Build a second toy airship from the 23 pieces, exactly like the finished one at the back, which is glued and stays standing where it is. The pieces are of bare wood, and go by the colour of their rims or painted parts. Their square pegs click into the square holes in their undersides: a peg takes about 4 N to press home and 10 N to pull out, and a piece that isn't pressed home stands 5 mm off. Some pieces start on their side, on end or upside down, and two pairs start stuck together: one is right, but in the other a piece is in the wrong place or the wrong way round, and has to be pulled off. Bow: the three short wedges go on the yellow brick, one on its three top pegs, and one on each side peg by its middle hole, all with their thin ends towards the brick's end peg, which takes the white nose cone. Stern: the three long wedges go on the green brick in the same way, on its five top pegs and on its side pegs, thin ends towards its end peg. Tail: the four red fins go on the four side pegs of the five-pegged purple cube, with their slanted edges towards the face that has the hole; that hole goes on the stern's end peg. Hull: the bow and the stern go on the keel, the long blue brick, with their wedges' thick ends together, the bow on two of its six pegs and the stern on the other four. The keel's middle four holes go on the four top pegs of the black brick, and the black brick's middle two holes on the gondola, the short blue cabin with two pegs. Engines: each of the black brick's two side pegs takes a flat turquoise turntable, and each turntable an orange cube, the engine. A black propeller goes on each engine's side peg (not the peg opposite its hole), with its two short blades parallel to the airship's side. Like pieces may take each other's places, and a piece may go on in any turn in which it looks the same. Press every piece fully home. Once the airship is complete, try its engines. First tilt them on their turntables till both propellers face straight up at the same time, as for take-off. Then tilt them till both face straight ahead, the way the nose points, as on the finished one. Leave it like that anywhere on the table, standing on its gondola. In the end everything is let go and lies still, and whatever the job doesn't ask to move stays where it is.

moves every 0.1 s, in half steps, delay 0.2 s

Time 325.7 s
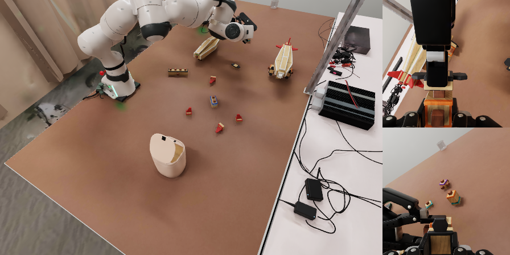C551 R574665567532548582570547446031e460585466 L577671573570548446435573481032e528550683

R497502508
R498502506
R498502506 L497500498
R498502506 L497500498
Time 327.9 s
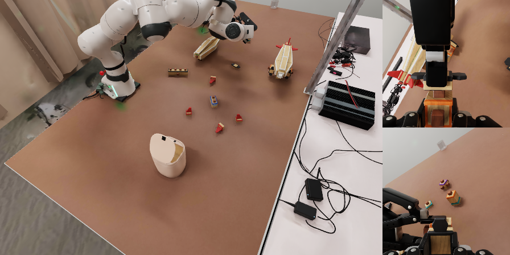C551 R574665567532548582570547446031e460585466 L577671573569547446435573481032e528550683

R481492478 L504506508
R482496487 L508506509
R483498490 L510506510
R485500494 L510506510
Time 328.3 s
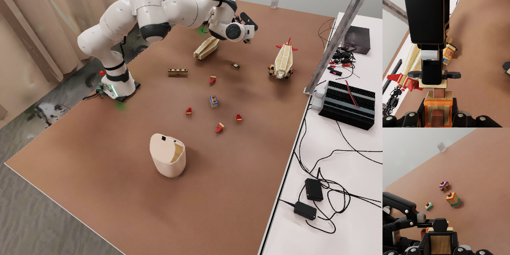C551 R575664566532547582570547446031e460585465 L576670571569547445435573481032e528551683

R486500495 L508506509
R490502497 L508506509
R492502494 L505504506
R493502492 L502502507
R497502490 L499500504
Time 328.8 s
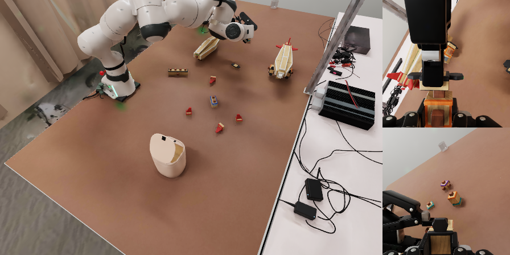C551 R574664567531547583570547447031e460585466 L577671572569547446435573481032e528551683

R498502489
R498502489
R500502490
R500502490
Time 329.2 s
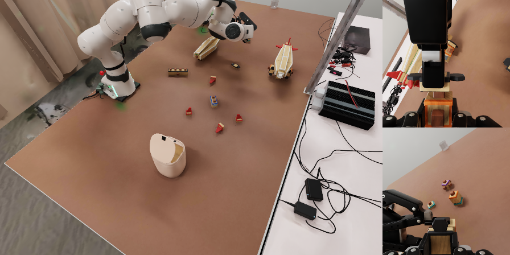C551 R573665568531547583570548447031e460586466 L577672573569548446435574481032e528551683

R500502490
R502502491 L500496500
R502502491 L500496500
R502504491 L500496500
R503504492 L500496500
R503502492
R502502494
R504500495 L498496499
R504500495 L498496499
R504500498
hold
R503500502
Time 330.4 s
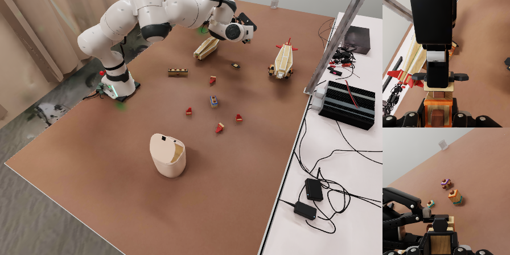C551 R573665568531547583570548447031e460586466 L578671573570548446435573481032e528551683

R504500505
R504502508
R504502508
R504502508
R504502508
R504502508
R504502508
R502500507 L498498496
R504500505 L498496496
hold
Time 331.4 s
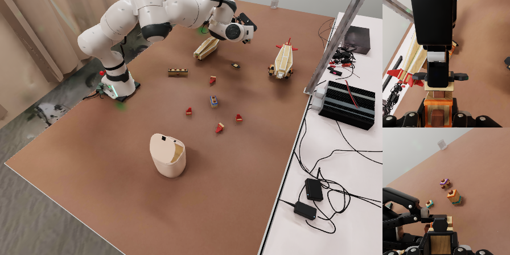C551 R574666568531548582570547446031e461586466 L577671573570548447435573480032e528551683

R501500496
R501500496
R501500496
R501500496
R501500496
R501500496
R501500496
R501500496
R502504504
R505508514501498498490
R506514522503496500490
R509520532503494500490
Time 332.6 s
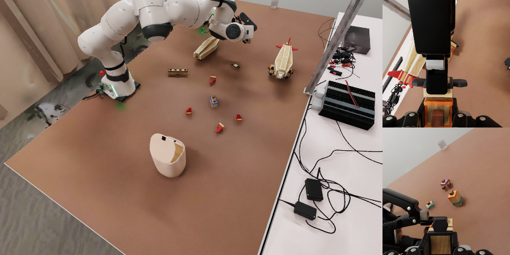C551 R574666569531547582570548446031e461587467 L577671573570548446435573481032e528550683

R508526539503494500490
R509530544503492500490 L496500495
R508532549503492500490 L494496491
R508532553503490500490 L491492486
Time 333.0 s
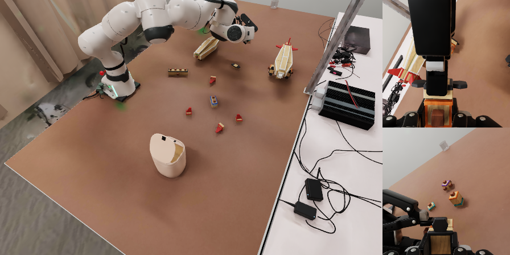C551 R575667571530546584570550448031e463589468 L578672574570548447435574481032e528550683

R504528548501492498490 L488488479
R502524541500494500490 L485482474
R498520536 L482478467496504499490
R496516535498494499490 L479476464496504499490
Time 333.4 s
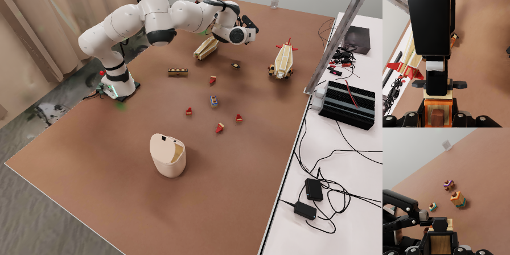C551 R577669574528544585570552451031e465592469 L580674577571549449435574481032e528551683

R490502513495498496490 L479476464496504499490
R486490492491502496490 L480476463496504499490
R480478473488506493490 L479476462496506499490
R475468456486508492490 L479476464496504499490
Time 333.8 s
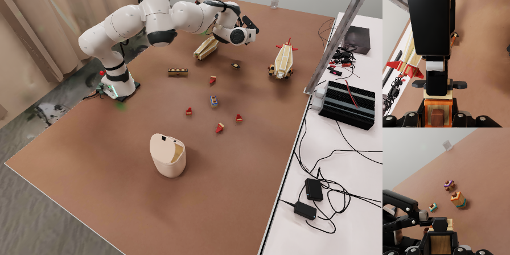C551 R577670574527544586570552451031e465593469 L580674577571549449435574481032e528551683

R470468453485508494490 L478482469496504499490
R469472454485506494490 L477490480
R474482465486506495490 L482500491
R481488476488506496490 L488508503
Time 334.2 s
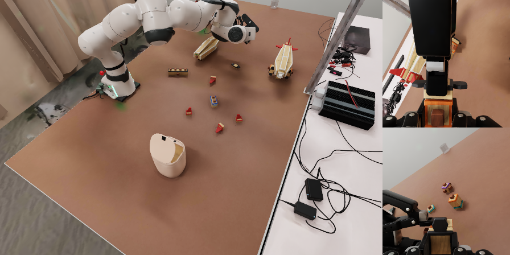C551 R576666570530545584570550448031e463590467 L579671573570547447436574481032e528551683

R489500492492504497490 L493512510
R496506505494502498490 L499512512
R498506503 L500512510
R499504504 L502510511
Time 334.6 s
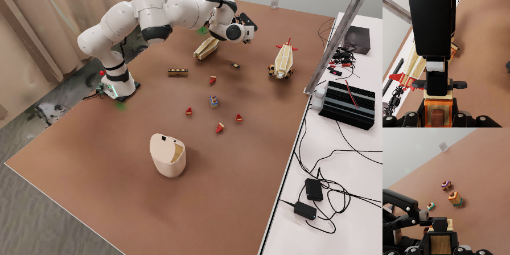C551 R574665568531546583570548447031e461587465 L577670571570547446435574481032e528551683

L503508510
L502506507
L504504505
L503502502
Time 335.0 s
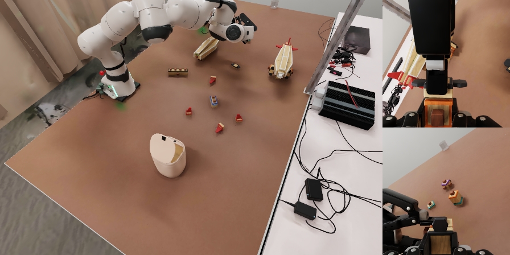C551 R574666569530546583570548447031e461587466 L577671572570548446435574481032e528551683

hold
hold
R500496497
R498496496
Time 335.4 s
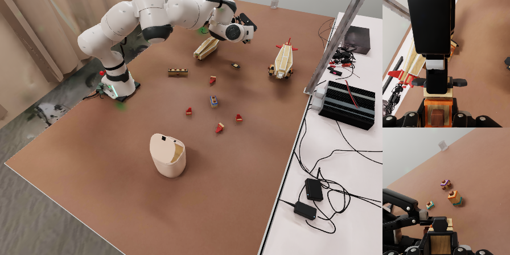C551 R574666569531547583570548447031e461587466 L577671573570548447436574481032e528551683

R499496494
R499496494
R498496496
R498496496
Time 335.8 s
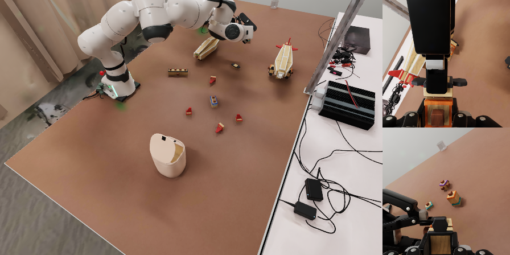C551 R574666569532547582569547446031e461587467 L577671573570547447436574481032e528551683

hold
hold
hold
hold
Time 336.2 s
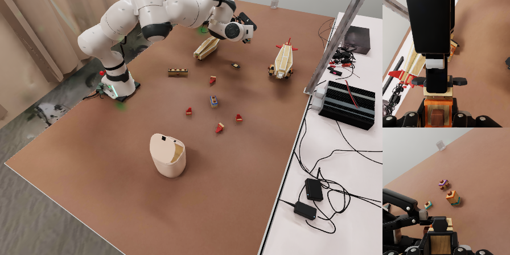C551 R574666569532548582569546445031e461586467 L577671573570547447436574481032e528551683

hold
R503506510503494502490
R507514518508492503490
R510520530509490504490
R514524541509490504490
R518530553507492500490 L504498501
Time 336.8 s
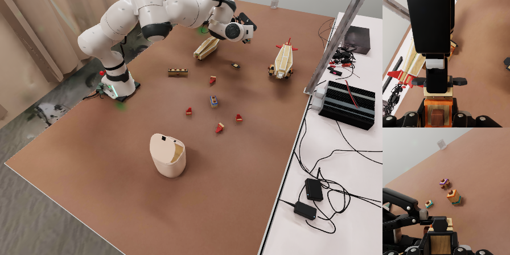C551 R574666569531548582570547446031e461586467 L577671573570548447435574481032e528551683

R520534563505492496490 L504496498
R521536568514494501490 L502492494
R520538573524494508490 L500486487
R516532565523490512490 L497480478
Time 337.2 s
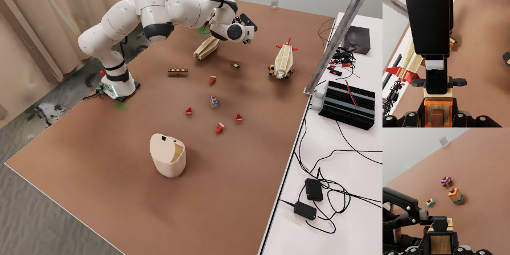C551 R575668571529548583571548448031e463588469 L578673575570549448435574482032e528551683

R515526556521486516490 L494476471494504498490
R511520548508486509490 L494472468494504498490
R511516546496490502490 L494470465494504498490
R506516545493496492490 L492470464494504498490
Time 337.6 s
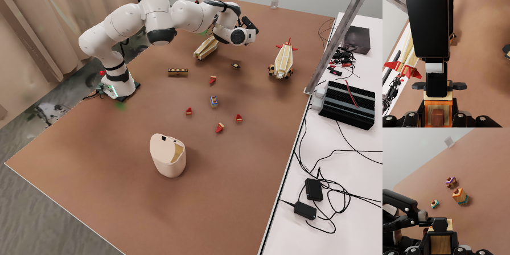C551 R576671574524544587571553453031e465593470 L578675577570550449435574482032e528551683

R503516542494502485490 L488470463494506498490
R499516542503500490490 L484470461494506498490
R496518539510498493490 L480470460494508498490
R489502512507500500490 L478468459494508498490
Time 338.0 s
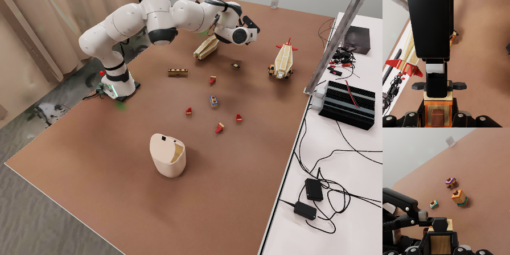C551 R578671575525545586573550453031e466593472 L580675578571550450435574481032e528551683

R482486487499504504490 L480468457494508498490
R480472467496508502490 L480468457494508498490
R476464449492510501490 L480472463494508498490
R477466450492512501490 L483478472497506498490
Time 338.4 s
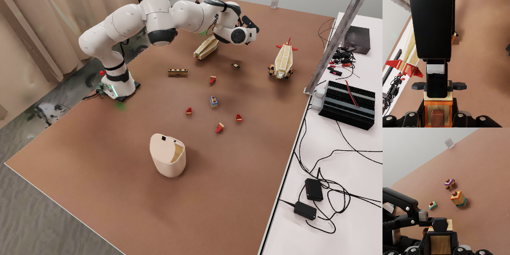C551 R577670574527545585573549452031e465592470 L579674577571549450435573481032e528551683

R480470453494510501490 L488490486
R488482469496510502490 L497500500
R496490479499508502490 L503508512
R504500495502504504490 L508514519
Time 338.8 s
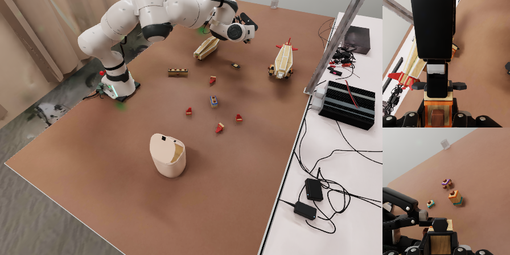C551 R574665568530547583572546448031e461586467 L577670571570547446435573480032e528551683

R507508508504502505490 L510514520
R508508509504500505490 L510514520
R510506507505500504490 L510512520
R511504506505502504490 L512510517
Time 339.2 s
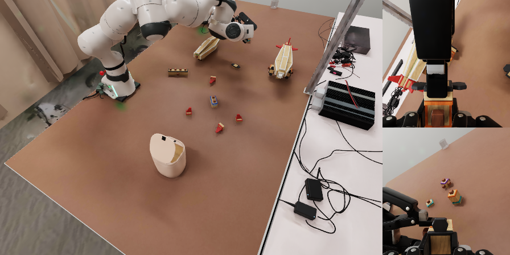C551 R573665568530548582572545447031e460585467 L576670570569547445435574481032e528551683

R512500501505502504490 L514506515
R512498501505502504490 L515504514
R513498500505502504490 L514504511
R513496500 L514502511
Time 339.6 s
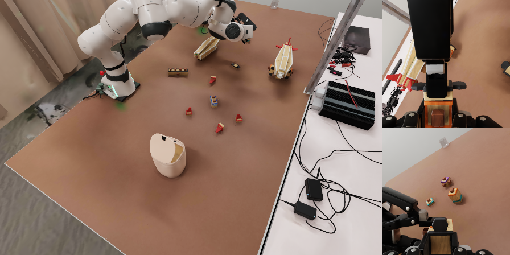C551 R573666569530548582572546447031e461585467 L575671571569548446435574482032e527551683

R511496498 L513502510
R510496497 L511502508
R506496495 L508502509
R504496495 L507502508
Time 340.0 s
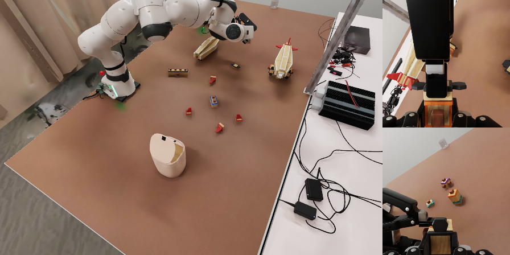C551 R574666569530548583571547447031e461586467 L576671572569548446435574482032e528551683

R504496495 L505502506
R504496495 L505502506
R502496494 L505502506
R502496494 L505502506
R502496494 L505502506
R502496494 L505502506
R502496494 L505502506
R502496494 L505502506
R502496494 L505502506
R503498500 L505502506
R505502506 L505502506
R504502505499498502514 L505502506
R505502504499498502513 L504502505
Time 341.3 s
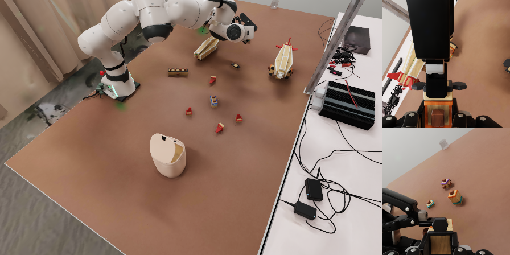C551 R574667569530547583571547447031e461587467 L577671572570548446435574481032e528551683

R503500502499500502513 L504500505
R499502504499498502507 L503496500
R485510514 L504482485
R476518519498494503500 L504476478493500500490
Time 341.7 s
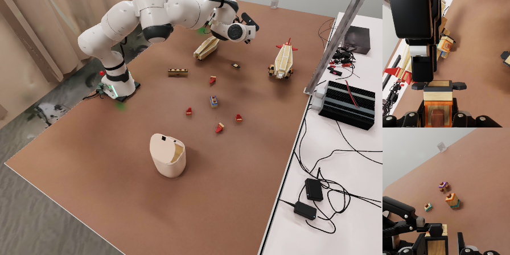C551 R577665568532547582570547446044e462587467 L577674575570549448435574483032e528551683

R476518519498494503500 L504476478493500500490
R479516514 L504480481
R484510508 L502488487
R490506503 L500496493
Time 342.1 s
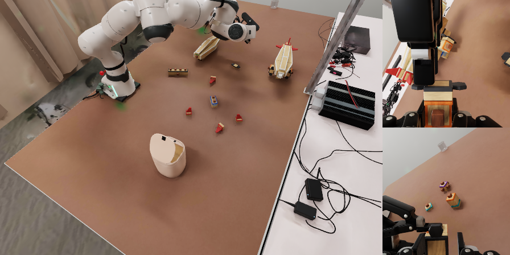C551 R576666569530547583570548447044e462588468 L577672574570548447435574482032e528551683

R494502498
R498500496
R498498496
R500498497 L501506516
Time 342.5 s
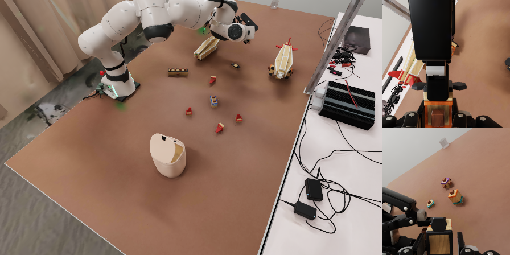C551 R575667570529548583571548448044e462588468 L577671573570548447435574481032e528550683

R500498497 L503510530502500501490
R500498497 L506518569508502506490
R500498497 L509522604513502512490
R500498497 L511520648522504527490
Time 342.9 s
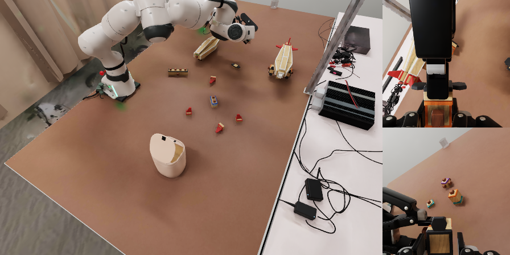C551 R575667570529548583571548448044e462588468 L578672574569548446435573481032e528550684

R500498497 L513514680531504538490
L512504694538508543490
L512496697539508544490
L505492676534506541490
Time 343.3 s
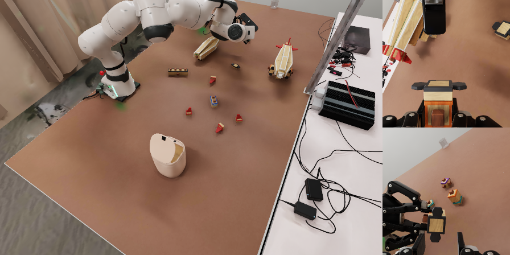C551 R575667570529548583570548448044e462588468 L580678592561563452425565491032e531547692

L497494650528506536490
L492500621523506530490
L488504603519506524490
L489508592518506523490
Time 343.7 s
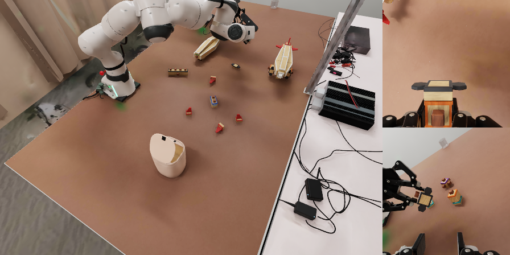C551 R575667570529548583570548448044e462588468 L584678616544582464412548504032e535543710

L488508586516506522490
L491508588518506523490
L490506593518506526490
L489512612523508532490
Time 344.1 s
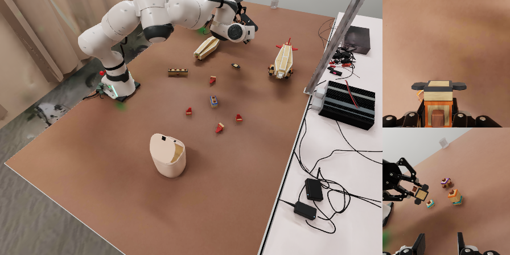C551 R575667570529548583570548448044e462588468 L584680629533590472408537511032e535542720

L482518627528510539490
L477534638531512548490
L471548638532512554490
L468554599522510544490
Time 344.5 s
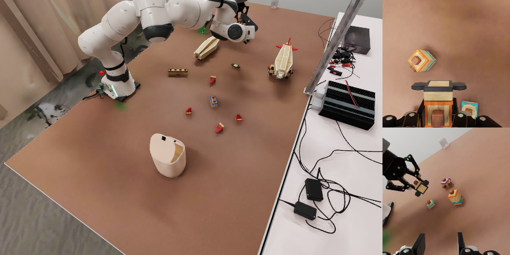C551 R575667570529548583571548448044e462588468 L588683646519597484404522517032e537543731

L470556557512508531490
L476544519505506516490
L481538506506504509490
L487532500504502505490e516496452
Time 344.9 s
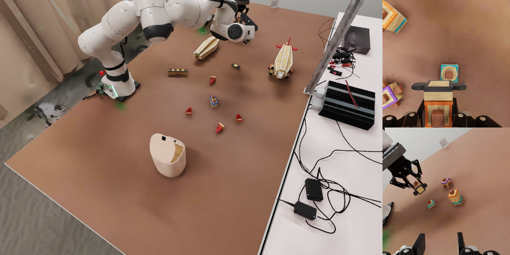C551 R575667570529548583571548448044e462587468 L587690662500600494402501521032e542545738

L493528500e514496455
L497522500
L497518500
L498512499
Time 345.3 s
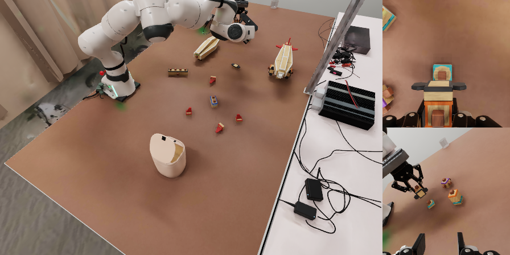C551 R575667570529548583571548448044e462587468 L585694662498600495402499522032e544545734

L498510499
L498508499
L498508499
L498508499
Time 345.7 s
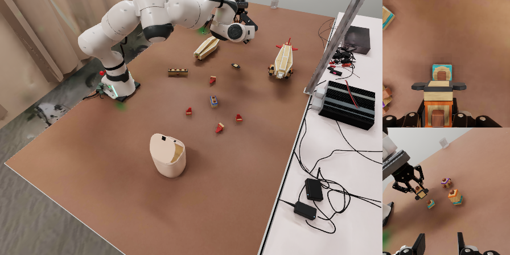C551 R575667570529548583571548448044e462587468 L585695662498600495402499522032e544544732

L500506500
L502504501
hold
hold
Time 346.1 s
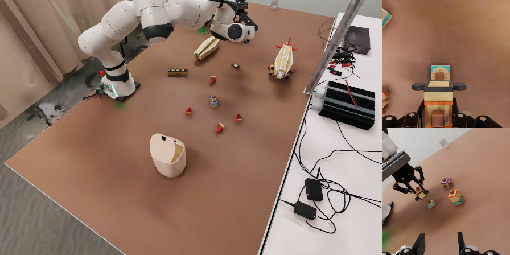C551 R575667570529548583571548448044e462587468 L584696662496600495403497522032e544544731

hold
L502498497
hold
hold
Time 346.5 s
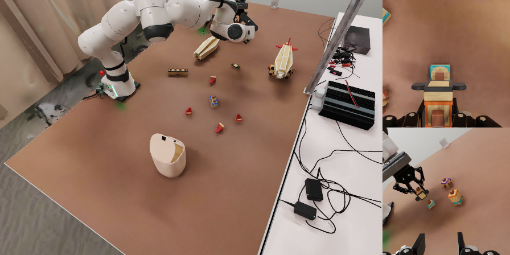C551 R575667570529548583571548448044e462587468 L585696662496600496403497522032e544544730

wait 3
L496498489
L494496475503502500490
L492498461
L489502454
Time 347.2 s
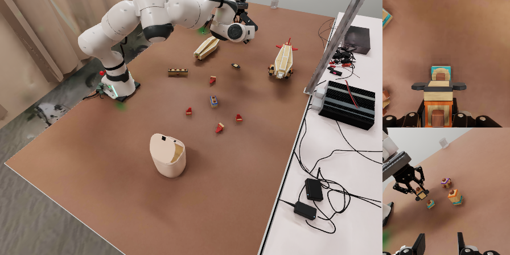C551 R575667570529548583571548448044e462587468 L584696661496600495403497522032e544544729

L496510469
L501514486
L507516498
L508512503
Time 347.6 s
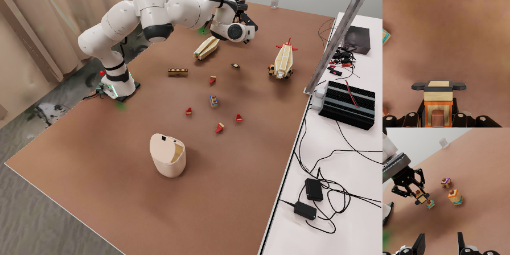C551 R575667570529548583571548448044e462587468 L582696655495600495403497523032e545544724

L506510505
L503508502
L502506501
L502506501
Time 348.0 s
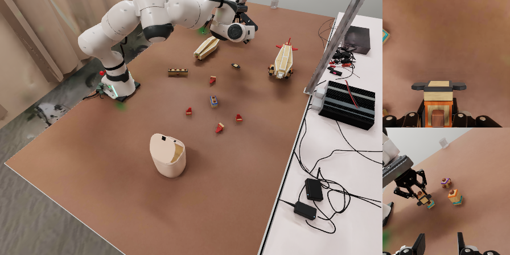C551 R575667570529548583571548448044e462587468 L583698654496600497403497523032e544544719

L500504503
L500504503
L499504502
hold
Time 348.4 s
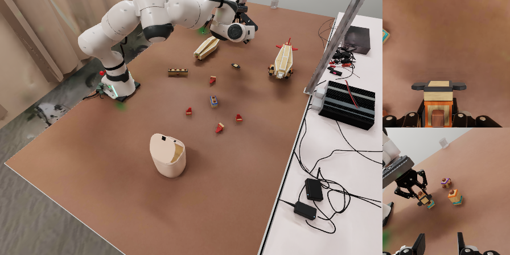C551 R575667570529548583571548448044e462587468 L583698654496600497403497523032e544544718

hold
hold
hold
hold
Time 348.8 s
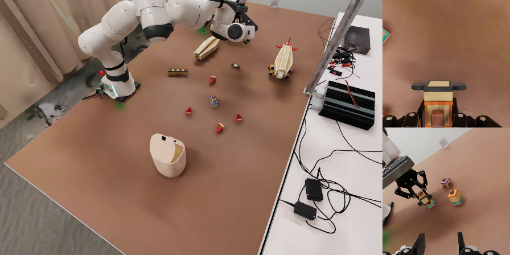C551 R575667570529548583571548448044e462587468 L583698654497600497403498523032e544543718

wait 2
L497504500
L497508500
L497510500
L499510502
